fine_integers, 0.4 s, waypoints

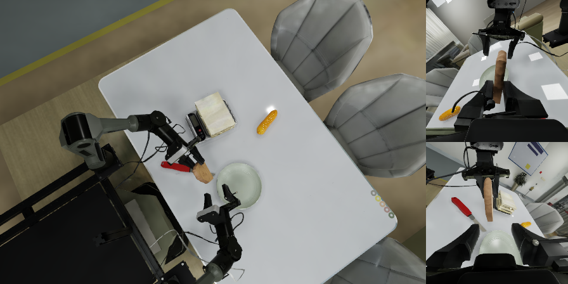R 332 -73 164, 30 87 -39, 88 -10 47, 63. L 326 55 166, 26 -88 -40, -87 -3 -49, 16. Camera 295 -110 1165, 12 20 -97, 86 -51 0
33158,-7337,16407,-14815,-18113,-14622,6327,32569,5490,16601,14082,-18788,14404,1649

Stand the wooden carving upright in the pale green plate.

32514,-2510,15394,-13768,-17943,-14780,5516,32576,5489,16610,14104,-18820,14440,0
